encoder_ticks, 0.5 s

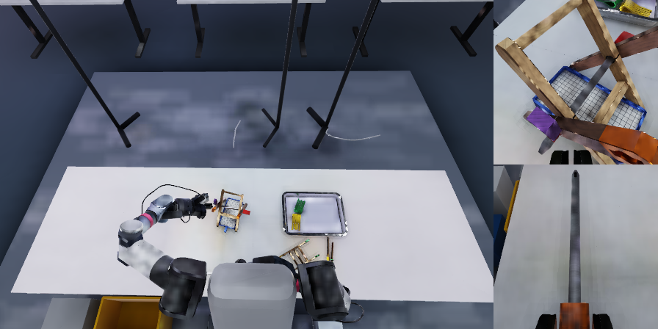R joints -15 -26 57 -111 -33 42 -127, 96 101 57, 1 76 -65, 100 -2 -1, 22. L joints -62 76 -76 -78 -10 -39 24, 410 217 150, 29 -77 -57, -94 -34 0, 0. Camera -103 4 1400, 53 2 -85, 2 -100 -1
1882,1754,2692,782,1670,2527,604,22,1348,2910,1189,1164,1930,1605,2324,0

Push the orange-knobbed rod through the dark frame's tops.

1828,1750,2629,644,1656,2680,682,0,1348,2910,1189,1164,1930,1605,2324,0
